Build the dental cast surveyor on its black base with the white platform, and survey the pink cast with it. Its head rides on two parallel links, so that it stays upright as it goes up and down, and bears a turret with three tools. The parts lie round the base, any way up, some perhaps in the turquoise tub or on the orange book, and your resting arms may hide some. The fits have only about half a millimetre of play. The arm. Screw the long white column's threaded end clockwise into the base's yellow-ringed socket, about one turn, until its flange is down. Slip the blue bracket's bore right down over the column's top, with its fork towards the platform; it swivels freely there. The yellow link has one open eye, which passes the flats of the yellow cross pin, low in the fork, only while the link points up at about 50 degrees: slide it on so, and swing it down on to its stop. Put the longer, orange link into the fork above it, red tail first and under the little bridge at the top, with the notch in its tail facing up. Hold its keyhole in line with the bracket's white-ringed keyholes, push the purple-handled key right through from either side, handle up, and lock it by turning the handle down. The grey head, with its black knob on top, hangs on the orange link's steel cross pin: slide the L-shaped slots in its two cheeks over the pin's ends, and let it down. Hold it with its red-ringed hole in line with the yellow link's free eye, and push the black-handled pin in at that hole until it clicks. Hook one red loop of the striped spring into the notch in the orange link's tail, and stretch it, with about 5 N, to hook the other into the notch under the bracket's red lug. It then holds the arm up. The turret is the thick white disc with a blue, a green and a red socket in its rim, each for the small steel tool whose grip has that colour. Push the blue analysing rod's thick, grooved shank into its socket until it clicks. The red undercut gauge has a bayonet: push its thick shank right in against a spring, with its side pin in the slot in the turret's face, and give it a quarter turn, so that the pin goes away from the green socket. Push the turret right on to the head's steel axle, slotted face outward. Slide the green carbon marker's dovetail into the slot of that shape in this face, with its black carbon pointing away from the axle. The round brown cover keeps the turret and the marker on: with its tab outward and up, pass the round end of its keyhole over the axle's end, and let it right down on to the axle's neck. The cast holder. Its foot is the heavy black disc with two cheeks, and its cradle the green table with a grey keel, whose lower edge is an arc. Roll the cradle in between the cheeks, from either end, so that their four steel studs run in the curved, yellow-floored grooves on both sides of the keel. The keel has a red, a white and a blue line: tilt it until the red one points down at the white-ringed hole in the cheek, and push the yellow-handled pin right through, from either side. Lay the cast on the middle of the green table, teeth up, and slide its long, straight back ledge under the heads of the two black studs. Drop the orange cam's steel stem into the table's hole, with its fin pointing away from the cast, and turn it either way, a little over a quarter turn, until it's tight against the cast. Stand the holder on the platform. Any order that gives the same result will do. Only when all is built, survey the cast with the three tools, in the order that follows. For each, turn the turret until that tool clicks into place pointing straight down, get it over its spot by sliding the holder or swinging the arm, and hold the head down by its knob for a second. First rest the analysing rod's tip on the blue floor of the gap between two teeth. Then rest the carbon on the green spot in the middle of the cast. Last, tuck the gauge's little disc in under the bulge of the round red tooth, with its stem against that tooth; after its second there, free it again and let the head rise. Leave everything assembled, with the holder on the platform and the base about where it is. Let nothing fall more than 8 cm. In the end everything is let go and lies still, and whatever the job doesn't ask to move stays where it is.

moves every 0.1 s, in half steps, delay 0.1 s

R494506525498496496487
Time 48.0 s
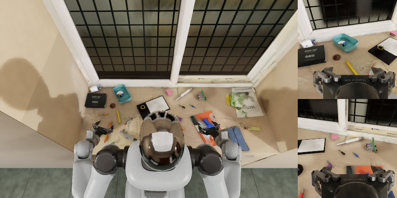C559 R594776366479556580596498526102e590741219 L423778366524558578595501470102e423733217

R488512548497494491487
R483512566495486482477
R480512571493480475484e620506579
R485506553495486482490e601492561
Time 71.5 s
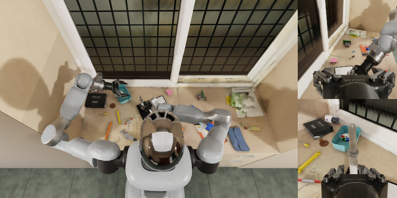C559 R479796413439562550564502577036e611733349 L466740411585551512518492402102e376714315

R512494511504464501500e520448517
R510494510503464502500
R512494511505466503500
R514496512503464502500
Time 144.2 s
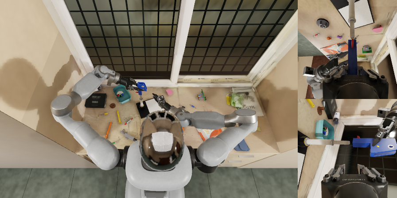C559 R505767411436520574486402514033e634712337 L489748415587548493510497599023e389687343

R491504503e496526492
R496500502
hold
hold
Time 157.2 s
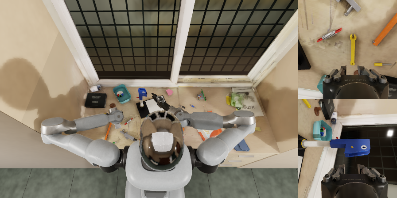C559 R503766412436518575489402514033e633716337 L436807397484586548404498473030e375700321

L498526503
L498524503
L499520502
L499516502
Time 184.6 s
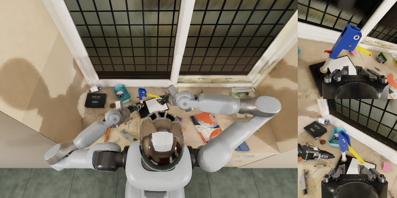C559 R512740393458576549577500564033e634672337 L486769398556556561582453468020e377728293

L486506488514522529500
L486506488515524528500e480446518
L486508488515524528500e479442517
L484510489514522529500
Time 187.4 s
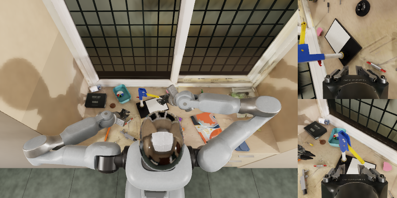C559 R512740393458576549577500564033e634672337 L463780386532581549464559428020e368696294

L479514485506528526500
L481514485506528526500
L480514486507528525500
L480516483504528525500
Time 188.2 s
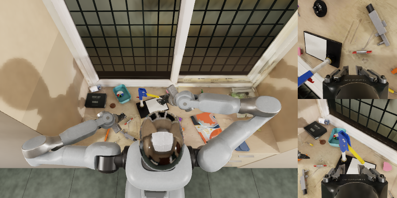C559 R512740393458576549577500564033e634672337 L455786380519587546417539460020e368695293

L481518482499528526500
L481518485499528526500
L478518482498528528500
L478518482495526528500
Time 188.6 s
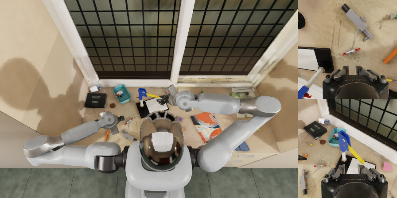C559 R512740393458576549577500564033e634672337 L450790377510590542405521478020e369697294

L480516483495526528500
L479518485495524528500
L475520483492522529500
L477520481488520531500
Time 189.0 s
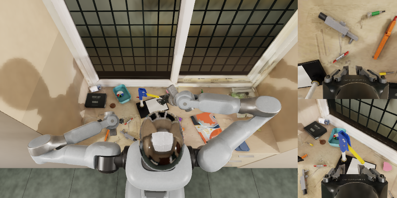C559 R512740393458576549577500564033e634672337 L446793374499592538400502494020e369702297

L474520482488518531500
L474522482485516531500
L469522481483512532500e523552548
L470524479483506532500
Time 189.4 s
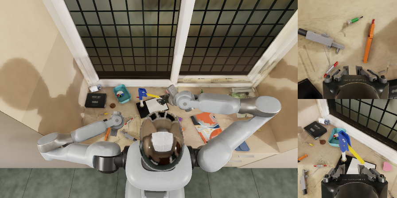C559 R512740393458576549577500564033e634672337 L439798369480593529403476510020e373712305

L466526479482502533500
L450528474481500538500e548370675
L433526473480498542500e562378666
L421522477485494543500e567390642
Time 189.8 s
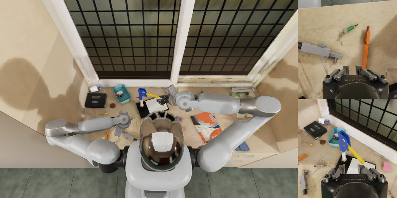C559 R512740393458576549577500564033e634672337 L438804364468593520408465516020e378706323

L430508492493496531500e551418594
L454504500497498518500
L478510490497498508500
L484512489497498505500
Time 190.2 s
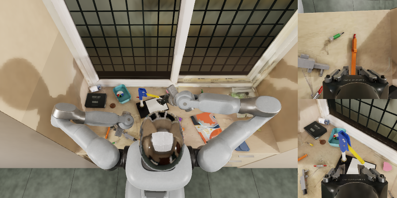C559 R512740393458576549577500564033e634672337 L428807361452586514415450516020e386693340

L487508491498498503500e521472527
L489506492498500503500e528462534
L487504498499500504500
L487508494499498504500
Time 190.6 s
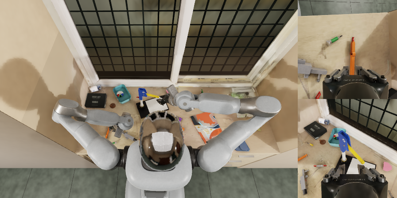C559 R512740393458576549577500564033e634672337 L426808360450586512416448517020e389689344

L489508492499498504500e524480524
L492504494e530468531
L496500502
hold
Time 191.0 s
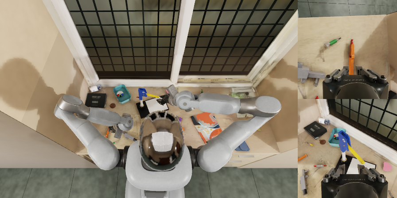C559 R512740393458576549577500564033e634672337 L424809358447584511417446516020e393686348

hold
hold
L489496505505502489500
L480490511513506478500
L478488504515506471500
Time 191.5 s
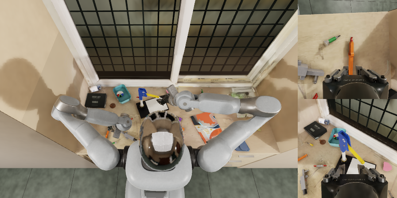C559 R512740393458576549577500564033e634672337 L423809361452586515415450516020e388684342

L487490498515504469500e416488348
L490492498516504470504e424514322
L491492499516506470500
L493496495516504470505
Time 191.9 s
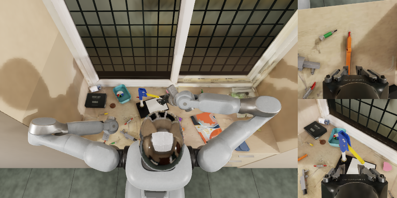C559 R512740393458576549577500564033e634672337 L420806363470591527408465515020e373683314

L494496501517502468500
L494496501518502467500
L484494506519502469500e532492378
L483512503514502476500e508452454
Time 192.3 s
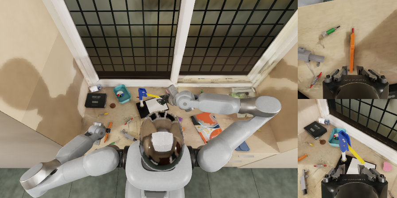C559 R512740393458576549577500564033e634672337 L420805363496591542402488517025e373705261

L481528506510502482500
L486524500504500491500
L487520501
L499520502e486480534
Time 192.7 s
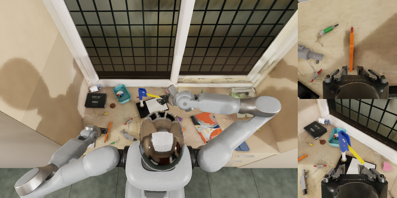C559 R512740393458576549577500564033e634672337 L417808364506588547402498518025e374699257

L499520502e484478540
L497518500
L497516500
L499514502
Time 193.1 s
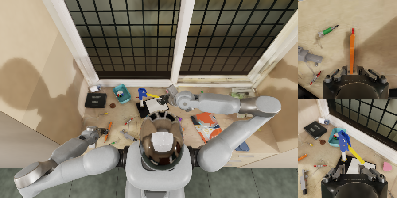C559 R512740393458576549577500564033e634672337 L417812364507588547402498518025e372696262

L498512503
L498512503
L499510502
L499504502
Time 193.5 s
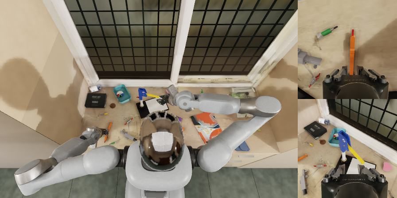C559 R512740393458576549577501564033e634672337 L417815365506588547402498518025e371696265

hold
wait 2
L499506504
L501514506
L499520504501500498500
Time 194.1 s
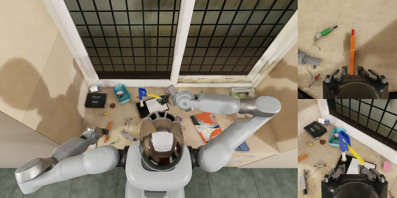C559 R512740393458576549577501564033e634672337 L418816365506588547402498517025e370696267

L499520504
L498520503
L499516504
L499514502
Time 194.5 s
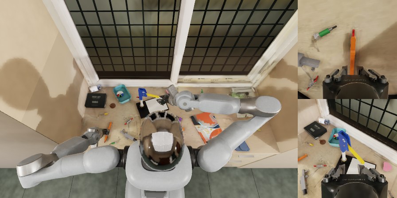C559 R512740393458576549577501564033e634672337 L418819366507587548402499517025e369696272

L500512503
L499512504
L498512503
L499508502
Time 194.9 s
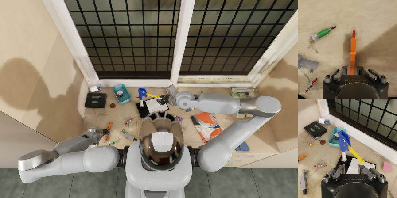C559 R512740393458576549577501564033e634672337 L418821367507587548402499517025e369695276

L499506502
L500506503
L499504502
hold
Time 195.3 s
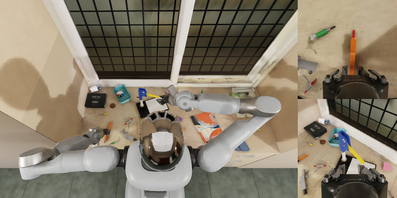C559 R512740393458576549577501564033e634672337 L418823368507588548402498517025e368694280

hold
hold
L500500500503500500475
L500500500503500500475
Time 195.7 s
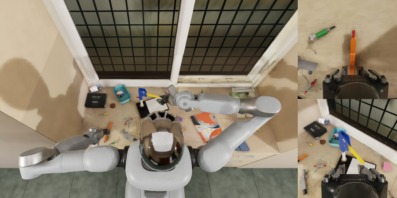C559 R512740393458576549577501564033e634672337 L418823368507587548402498518020e368694280

L500502497500500500485
L501502496498500499490
L501502496498500499490
L501502496500500500490
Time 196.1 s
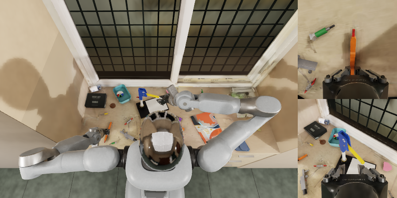C559 R512740393458576549577501564033e634672337 L418823368507587549402498518011e368694280

L501502496
L501502496
L501502496
L501504496
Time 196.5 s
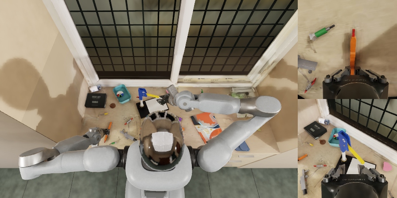C559 R512740393458576549577501564033e634672337 L418823368507587549402498518011e368694280

L501504496
L501502496
L501502496
L501502496
L501502496
L501502496
L500502497
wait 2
R517520497 L500484497
R533538494 L500468497
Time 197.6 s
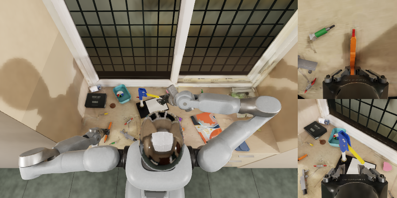C559 R513741394458576550577500564033e635673336 L418823368507587549402498518011e369695278

R551554487497498498507 L504458505
R554556486497496498507e532514451 L506458512
R552552488497498498505e529506452 L505464511
R555550487498498496505 L503478509e500494493
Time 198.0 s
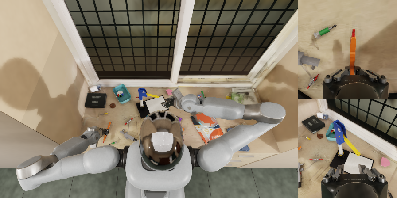C559 R520749392458577549575500566039e640677330 L417817366507587548402498517011e370696269

R555550487496496495500 L501490508e499494504
R557554484496496495500 L503494507
R538536490 L503494509
R538536490495498497500e511492471 L503494509
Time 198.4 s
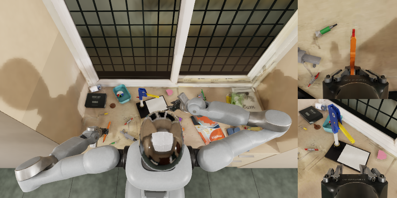C559 R531759390459578547573497569043e645680321 L418815366507587548402498517011e370695268

R546542490496494495500e511490466 L500494510
R561550494496496495500 L501494508
R541536494 L501494508
R541536494498498496507 L501494508
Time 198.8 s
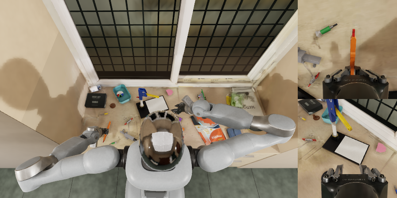C559 R539767388460580543570496572043e648681314 L418815366507587548402498517011e370695268

R546544490499494494507e508500474 L501494508
R557556488496496495505e508500471 L501494508
R538536495 L500496507
R537538496498498496500 L500496507
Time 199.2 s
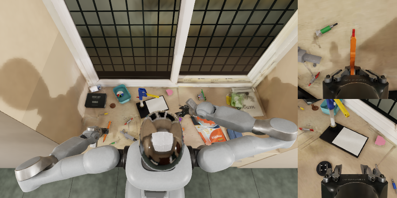C559 R548776386461582541567495574050e649682309 L418815367507587548402499518011e370695268

R539548496498494496500 L499498504
R552560492496494495500
R536542494
R529544496497498498500e496492512
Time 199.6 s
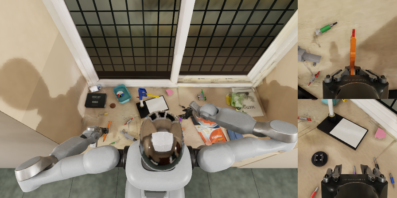C559 R555784386461584539563493577050e650683306 L418815367507587549402498517011e370695268

R529556496498496496500e494490523
R539570496497496493500
R523546494
R514548498497498498500
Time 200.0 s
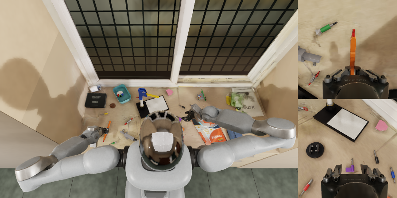C559 R561795385463585537561493579050e649682309 L418815367507587549402498518011e370695268

R505554503
R509558501
R506548499
R502538501
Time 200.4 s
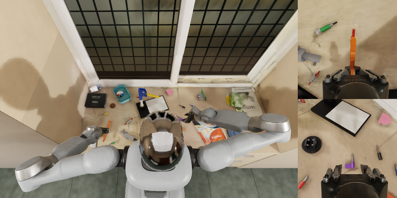C559 R562805385463586536560493580050e647683316 L418815367507587549402498518011e370695268

R499530502
R499522504
R499518502
R499516502
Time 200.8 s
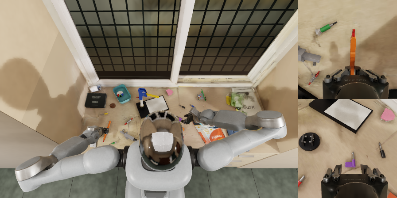C559 R562810386463586535560493580050e646685321 L418815367507587549402498518011e370695268

R499514502
R500512503
R500512503
R499512502
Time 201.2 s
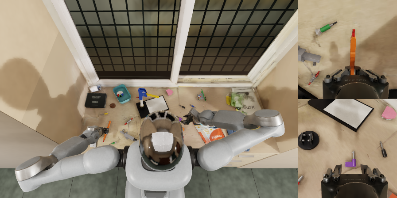C559 R562813386463586535560493580050e645686323 L418815367507587549402498518011e370695268

R499506502
Re502510497
Re503508495
hold
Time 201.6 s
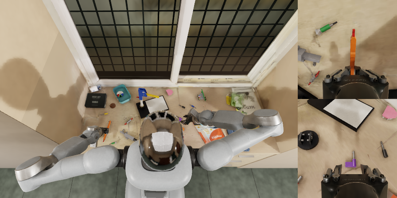C559 R562814386463586535560493580050e644687324 L418815367507587549402498518011e370695268

hold
hold
R500508500
R498516503498500499500
R495520504
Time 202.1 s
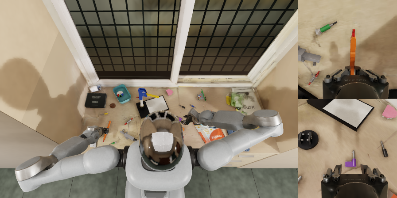C559 R562816386463586535560493580050e644687324 L418815367507587549402498518011e370695268

R494516505
R498518503
R497516505
R498512503
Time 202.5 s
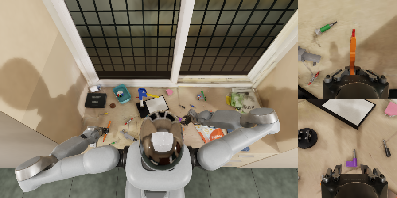C559 R561819387463586535560494580050e643689327 L418815367507587549402498518011e370695268

R497510505
R497510505
R497512505
R498510503
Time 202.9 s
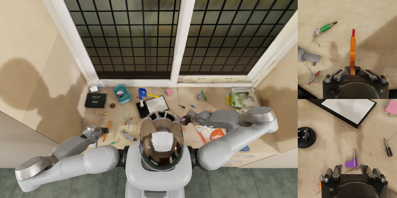C559 R561821387463586535560493580050e642690329 L418815367507587549402498518011e370695268

R498508503
R498504503
R496500502
hold
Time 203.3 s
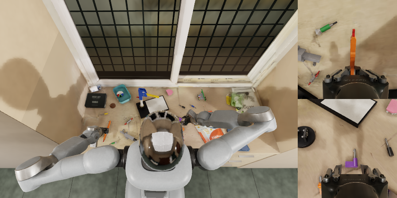C559 R560823388463586535560493580050e641691330 L418815367507587549402498518011e370695268

hold
R499500502501500498460
R499500502501500498460
R498500499500500500461
R497500498500500500468
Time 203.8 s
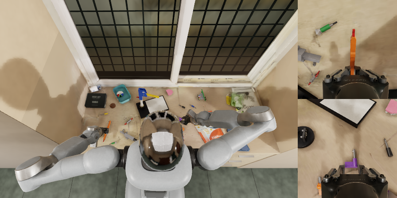C559 R560822388464586535560493580033e641691331 L418815367507587549402498518011e370695268

R497500498500498500468
R497500498500498500468
hold
hold
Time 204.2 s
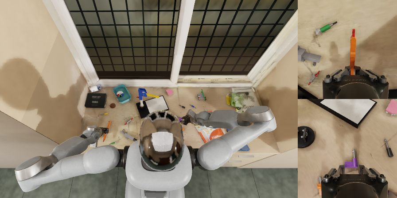C559 R560822388464586535560492580033e641690330 L418815367507587549402498518011e370695268

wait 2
R500472500 L514476505
R500444500 L528454509500502500490
R487414501499504509490 L547426516501508498490
R473402496494508515490 L555414516500510500490
R456408493491514523490e529500435 L563404522501512498490e497484508
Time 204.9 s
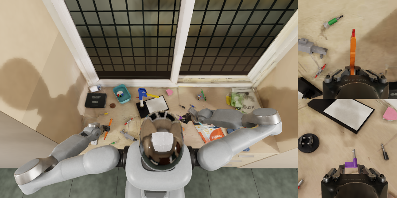C559 R559813387463586534560494580033e644687325 L422807369508587548402498519011e371696265

R441416493491516530490e523512443 L567400523501516498490e493476520
R446438489491514530490 L559416517502516501490
R459456493493512524490 L550432513502514501490
R463462496492512521490 L546440510500512500490
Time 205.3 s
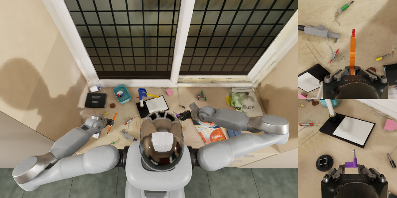C559 R549796386449580532568514572033e648687315 L435787373513587547404498529011e370694268

R476476496495506514490 L529458511501508498490e496484519
R475478494495506514490 L531460512503510500490e496480524
R467472494492510519490 L539454507500512500490
R461468493491512520490 L547442513500514500490
